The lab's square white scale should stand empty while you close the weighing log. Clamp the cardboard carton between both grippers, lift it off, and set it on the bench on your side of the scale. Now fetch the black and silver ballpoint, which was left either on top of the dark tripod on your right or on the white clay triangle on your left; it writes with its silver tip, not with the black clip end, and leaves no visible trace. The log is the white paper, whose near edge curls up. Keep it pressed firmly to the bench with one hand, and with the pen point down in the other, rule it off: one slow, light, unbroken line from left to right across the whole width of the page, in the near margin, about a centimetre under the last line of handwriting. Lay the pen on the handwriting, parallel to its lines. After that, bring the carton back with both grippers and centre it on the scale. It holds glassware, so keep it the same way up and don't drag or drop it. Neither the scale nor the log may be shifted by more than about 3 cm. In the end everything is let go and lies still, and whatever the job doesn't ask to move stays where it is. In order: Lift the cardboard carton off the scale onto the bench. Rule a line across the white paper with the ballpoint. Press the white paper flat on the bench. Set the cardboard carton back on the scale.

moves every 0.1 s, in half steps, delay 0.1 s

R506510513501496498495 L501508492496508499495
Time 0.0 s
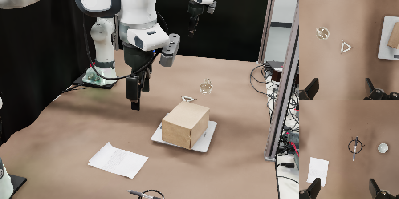C528 R499605432502600508476508403088e381550452 L556621646494600505474503404087e456552701

R511522525499490496495 L503518484494516498495
R520538547500482494487 L506532468489528496487
R525552563501476492491 L507544456484536497491
R517542554501480492492 L502536463486530497492
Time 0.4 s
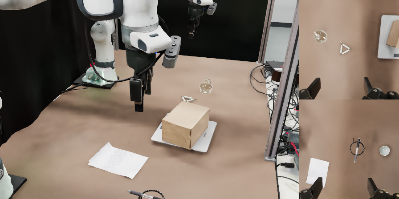C528 R501609435503600507480508402078e381550452 L557623644495600503466502406079e456552701

R518544559501478492490 L502536463484530497489
R520544560501476490491 L503536459482534496491
R517540556501476490491 L505532461484532497490
R519544563503476491490 L503536459484534497490
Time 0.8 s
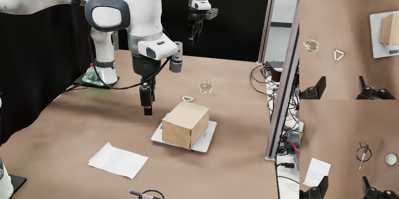C528 R505616443506600507491507401065e381550454 L558629639496600497452496413065e457552700

R521548568503474491490 L505538455482536496490
R519544563503476491491 L505534460482532496491
R522548567503476491491 L505538460482534496489
R525550570504474489491 L506538458482536496490
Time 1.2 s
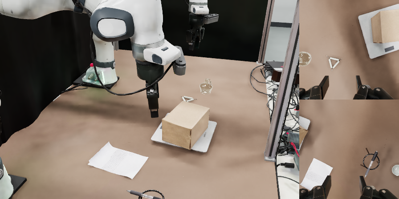C528 R508623452510599507504507400055e382550455 L558635633497600491438491422055e458552700

R524546561503476491491 L505534460484532497490
R527550564503476491490 L506536458482534496490
R528552568504474489490 L507538456480536495491
R525546563505476491491 L507534460482532496491
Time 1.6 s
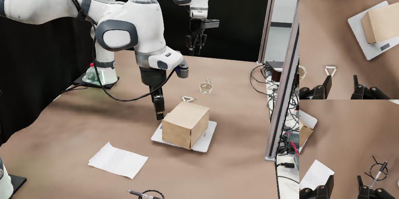C528 R512631461514599509516506401041e383550456 L559640628496599485425487435041e460553700

R524548565505476491491 L507536460482534496490
R526550568504474489491 L510536459480536495490
R526544561504476489491 L508532463482532496490
R524548567504476489490 L509534461482532496489
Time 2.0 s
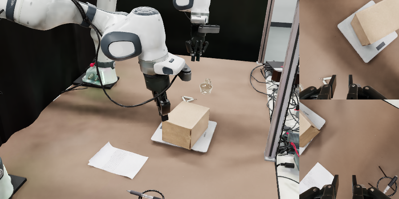C528 R516639470517598511528506404027e387551457 L560646622495597478415484450027e464555699

R525552570506474489490 L510536459480534495490
R523546563506476489491 L509532461481532494491
R522550567506476489490 L510534459481532494490
R523552569506474487490 L510534457481534494491
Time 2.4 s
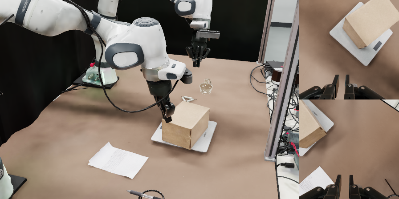C528 R520647479521597514540505408017e390553458 L561652617492596472407483466016e468557698

R521546564506476489490 L508530458480532495491
R519548568506474487493 L510532457480532495493
R521550570506474487494 L513532454479534495494
R519544563506476487494 L515526455479532495494
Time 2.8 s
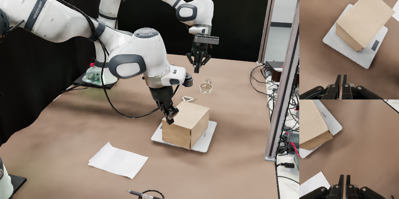C528 R523655489525595518551503414004e395554459 L561659613490594467403483483004e472559698

R517548567506474487500 L517526451479532495500
R516552571509472486500 L520526448477534494500
R514544564509476486500 L519522451479530495500
R512548565511474487499 L520526448477534494499
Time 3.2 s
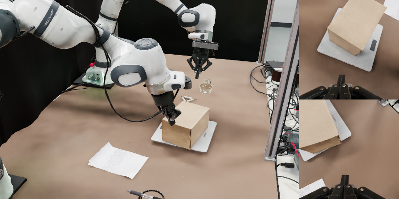C528 R525661497528593523561502421001e399556460 L561664608487592463401485499001e477562698

R510550569511472485499 L521530444475536494499
R509540556510476489499 L521522450477530494499
R507542555513476487499 L522524448476532496499
R506538551512476489499 L521522450476532496499
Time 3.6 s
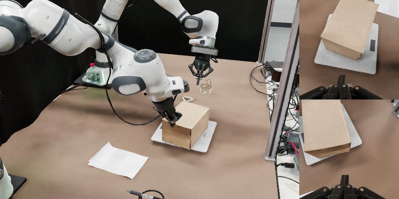C528 R526670508530590532572501431001e405560461 L562670602482589458402489519001e484568697

R505534546512478489499 L519520451478530497499
R505528542511480491499 L518518453480528497499
R504522537513482492499 L516516459482526498499
R504516531513486492499 L514512465484524497499
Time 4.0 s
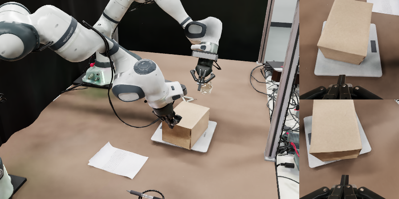C528 R526676515530587539579500439001e409563460 L563675597478586455406493532001e489574697

R508510526511488493499 L512508470486522497499
R507506522508490494499 L510504476488518498499
R507504522508492494499 L509502480490516499499
R507502523510492495499 L508502482492516499499
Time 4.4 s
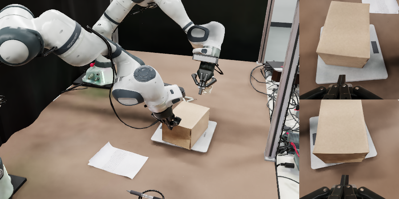C528 R525680518529585544583500445001e412565458 L564678593475584451409497542001e494579696

R509502522510492495499 L508502482492516497499
R510504520510492497499 L508502482492516497499
R512500515508494496499 L509500486494512498499
R513496513508496496499 L508498490496510499499
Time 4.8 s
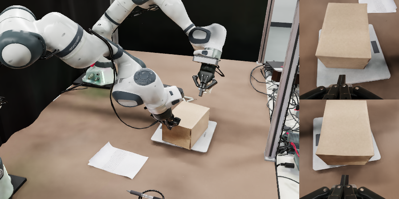C528 R525681521529583547586500448001e413566457 L565680591473583451412499547001e496581696

R511492510507498498499 L507494492498508499499
R510490508505500497499 L504492493498506499499
R510490508 L504492493
R508490507 L504492493
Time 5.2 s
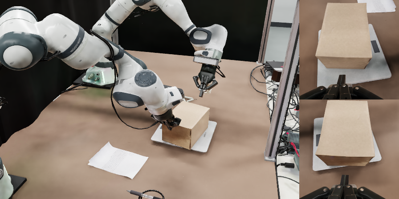C528 R525681521529583548586500449001e414567457 L565680591472582451413500549001e497583695

R508492507 L504494495
R506496502 L503496497
R504500501
hold
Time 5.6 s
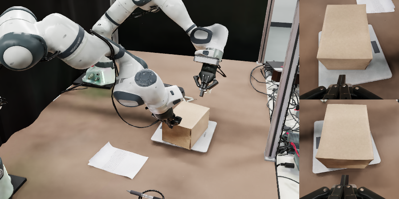C528 R526680522529582549586500449001e414567456 L565679590472582451414500550001e497583695

hold
hold
hold
hold
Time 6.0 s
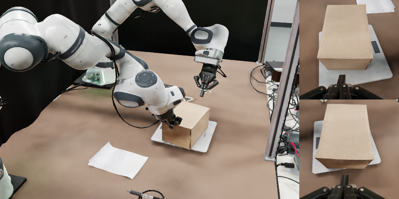C528 R526680522529582550586500449001e415567456 L566680590471582450414500550001e498584695

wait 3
R502522507 L494524494
R506546515 L490546486
R509572524 L484572478
R514592532 L482592466
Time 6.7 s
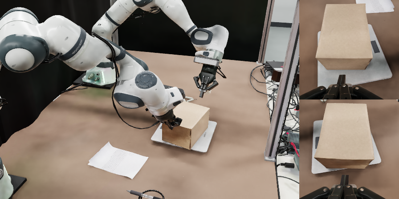C528 R526683523529582550586500449001e416568456 L565682590470582451414499551001e498585695

R516576529 L487576470
R522558535 L485562463
R528542537 L484544461
R530522537 L484524461
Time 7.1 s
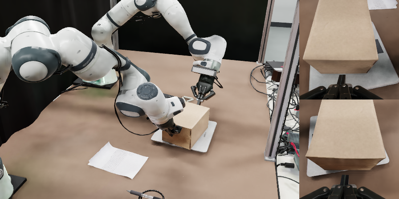C528 R527693526529581550586501448001e422575456 L562692586469581450414498551001e501590693

R528512537 L484514461
R521502532 L482506465
R512498527 L481504468501496496499
R506494525 L475502468503494499499
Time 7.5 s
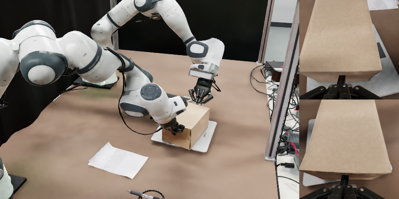C528 R530695532530581551586501449001e425578460 L559694581469581450415500553001e501591691

R504488533 L467500461503494499499
R500480536 L462494457503494499499
R499472540 L455486453503494499499
R499448540 L455462453502494501499
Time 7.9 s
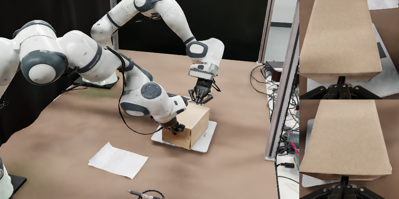C528 R531695533530581550586500449001e425578461 L559694580470582451415500553001e500591690

R499426540 L453438452500494500499
R488406547 L443422462499494502499
R480396554 L430412470499494502499
R457410570500496500499 L402428490500492506499
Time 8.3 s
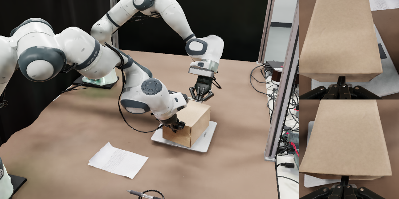C528 R531692533529582550586501448001e424577461 L559691580472583451415502552001e499589690

R436428584 L378446505499492508499
R433448585 L375464506497492508499
R429458590500496500499 L372476511496490507499
R431460591 L371480513496490507499
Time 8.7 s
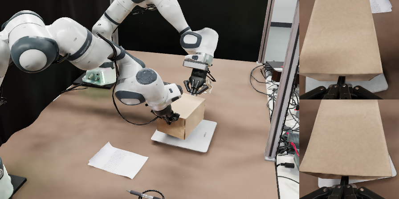C528 R523685538527582550587501451001e418571463 L552684586472584453414501552001e494579696

R435460592 L373482514494490504499
R434456596503498497499 L372482518494492504499
R433452598504498495499 L373482520495492503499
R436448596504500495499 L375482519495492503499
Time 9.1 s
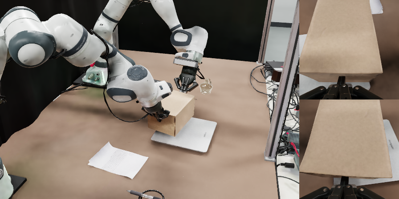C528 R513686545525583550588501453001e415568466 L540683593472583451413500549001e487570701

R435446598506500496499 L377482522497492501499
R434444602506500496499 L376484523497492501499
R439444600506500496499 L381486521497492501499
R438442602506502494499 L382488524498492499499
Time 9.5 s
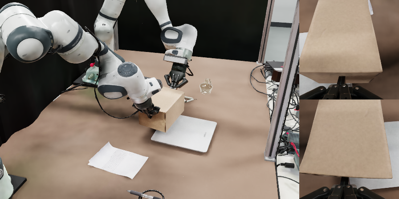C528 R504686552524584550589501455001e412566468 L530683600473582450412500548001e479563705

R437440605506502494499 L382490525500492500499
R442440603506502494499 L387492523500492500499
R441438607508500494499 L388494525502492501499
R440438609508500494499 L387496527503492499499
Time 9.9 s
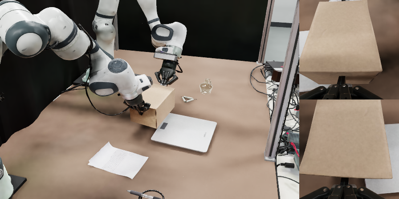C528 R492686560523584549590501457001e408564471 L517682610474581448411501545001e465555705

R446438604508500494499 L395494524502494501499
R456456599508502494499 L406512517502494501499
R464474593509502492499 L416526510
R482496578509504492499 L436542491
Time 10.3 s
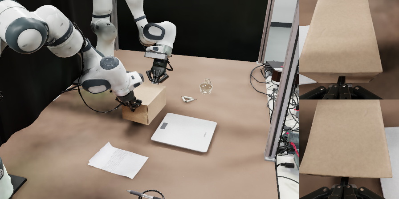C528 R484686567521584549591501459001e406563474 L507684617476582448410501543001e450550700

R497516564510504495499 L453550476
R509526556510504497499 L470548463492496504499
R516532548510504497499 L477546456489496507499
R521526545508502496499 L479542455489498509499
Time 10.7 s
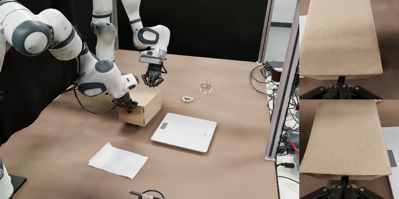C528 R479692571522584550591500458001e408565477 L501692622479585452410502543001e450550699

R522516548508500496499 L482540458490498509499
R524506546508500494499 L489536465490498509499
R524502540508500494499 L494530468493498508499
R525500527509498492499 L507518479494498506499
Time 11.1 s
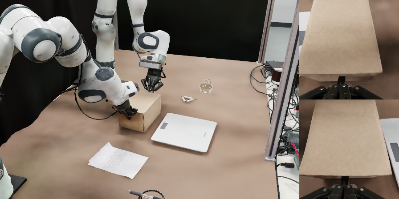C528 R479700571522584549590501457001e414570477 L501699621478584450409502542001e462553705

R521504513508498494499 L521508488494498504499
R515506494508498494499 L527502503494498504499
R505508479506498496499 L532502519
R494498466503496497499 L533494534
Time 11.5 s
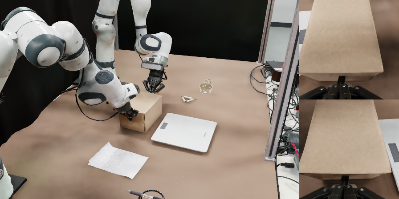C528 R480701570524582551590501456001e417572475 L503700621477582448410501543001e467555707

R484490461 L535488546
R474484458 L533486551
R473484468499494497499 L526490547
R470468469497494497499 L523472546506496496499
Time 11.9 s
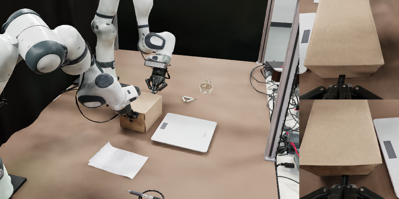C528 R481700566524581553590502455001e420573469 L506699624474580445410500543001e467555709

R470450469495494496499 L521454545508498496499
R474454472495494496499 L518458542508496494499
R475466473492494497499 L517468537511496493499
R473482474492496499499 L511484529509494492499
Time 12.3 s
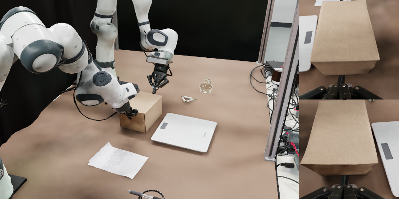C528 R480696565525580555590502456001e418571465 L507695627472579445410500544001e463553708

R474494476493496502499 L507494523508492496499
R475498481493496502499 L506498521505490497499
R479498482495498503499 L505500523504490499499
R482494483 L505502523505492497499
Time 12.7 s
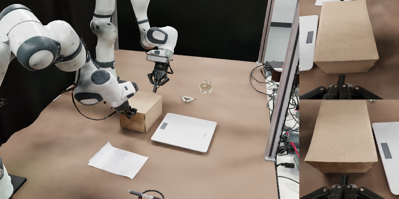C528 R479694564525580554590501457001e416569465 L508692628474580446410501544001e458552706

R489494488 L504500520505494497499
R494494492 L502500513
R498496499 L502500507
hold
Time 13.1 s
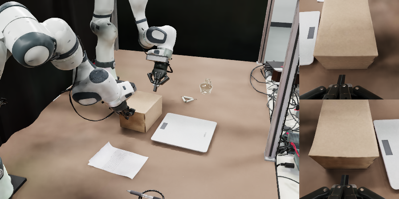C528 R477693561524582552591500458001e414567465 L509693630477582448409501541001e455551704

R503500505
R503502505 L500500494
R503502505 L498500493
R503502505 L498500493
R503502505 L500500494
R503502505 L500500494
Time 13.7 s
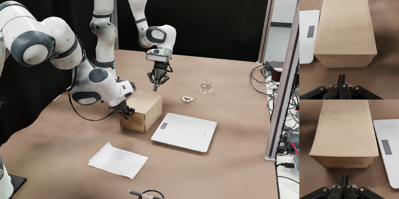C528 R477693561524582552590500457001e413566465 L508693631477582448409501541001e454551704

R503502505 L500500494
R503502505 L502500494
R503502505 L502500494
R503502505 L503500497
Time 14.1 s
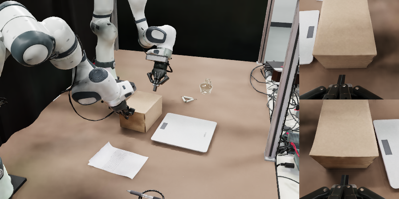C528 R477693561524582552590500457001e413566464 L508693631477582448409501542001e454551703

R503502505 L503500497
R504498482501492498499 L501474496
R505494460501484496499 L502450494
R507490430500476494514 L504422495
R506490407500470494500 L507404504504502495499
R503490398499468491500 L507396511509502492499
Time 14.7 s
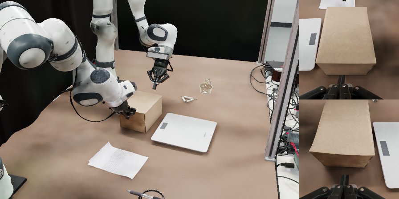C528 R478691559523581554592499462002e413566460 L508688628474579445409499541001e452550702

R497494427500476494491 L503424516511500491499
R493492432500474494493 L498450487511500493514
R488490435500470494494 L492474455510498497506
R488484422500464494500 L490484429506500500506
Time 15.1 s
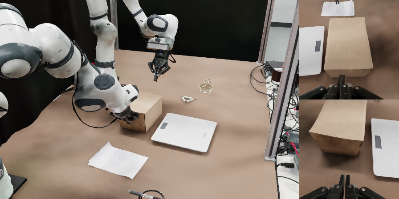C528 R480690545519581556596497473005e412566445 L509676627475580445410501543001e436549694

R492488436502472494500 L495492441504498501495
R495486433502474494500 L497500434504498501507
R493484432504470495500 L498508425504498501508
R493482428503466497500 L496512412503500503507
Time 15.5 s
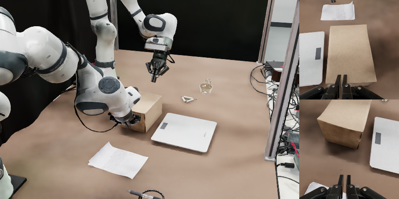C528 R481687533512581558599494487008e407565434 L506673617475581447410501544011e435549693

R495484441503472497500 L496512425
R500478439505472497507 L496510418499500504507
R503474440506470496507 L495510414499500504507
R506470432505466497507 L492510404499500504507
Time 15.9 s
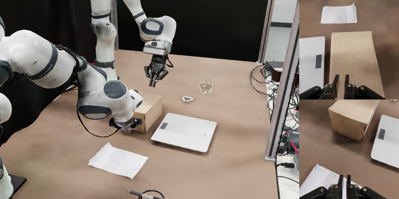C528 R480685521504581558600494500012e402566425 L505675606475582449411500545018e445550696

R506472445505472497500 L492506417
R508470444507472498500 L490506412497500503508
R507470441507470498500 L491510415499500502508
R507468435507466498500 L490510406500500500508
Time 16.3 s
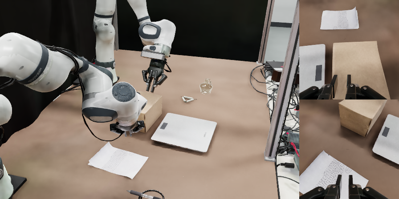C528 R481683510496581558599495513015e399566419 L502676594473582449411499546025e458552700

R508470450507472498500 L491508421
R512468447507470498507 L488508416500500500507
R511468442507468498507 L490510416501500498507
R512468434506464500506 L490510406503498499507
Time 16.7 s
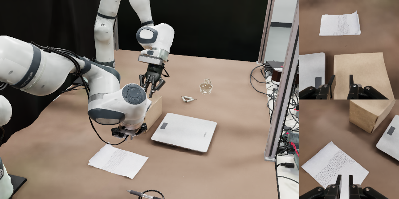C528 R483679499488581557596496526019e397568415 L499678583472582450412499547033e467556697

R512474447507472498500 L492508419
R515476444507472498500 L488508416501498498508
R514478441506468500500 L490510412501498498508
R515476431506464500500 L488512405501498496508
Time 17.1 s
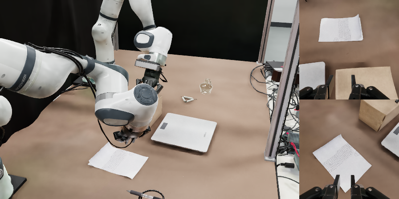C528 R484676488480582554592497539022e396569412 L495680572472583451412498547041e471560692

R517478449508470501500 L490510418
R521480450508470501505 L489512414499500497507
R523482451508466501505 L488514411499500497507
R526480443508462501505 L488516403499498496507
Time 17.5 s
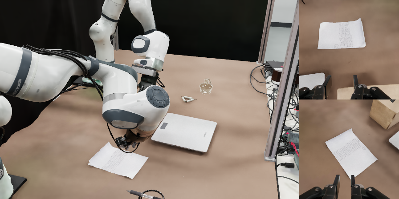C528 R485673476472582550587499550025e397572410 L492682561472584453412498548048e474565684

R524482460508468501500 L490512416
R527482458508468501500 L488514411
R527484452508466501500 L486516409499498497500
R528484442508462501500 L487518401501498496500
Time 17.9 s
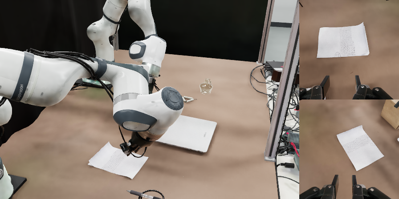C528 R487671465464582545579501561027e401576409 L488685550473584453412499548052e475570676

R527486458508468501500 L493514415
R531488458509468499500 L490518412
R532488454509464499500 L488520411501500498500
R534488442508460501500 L488524405
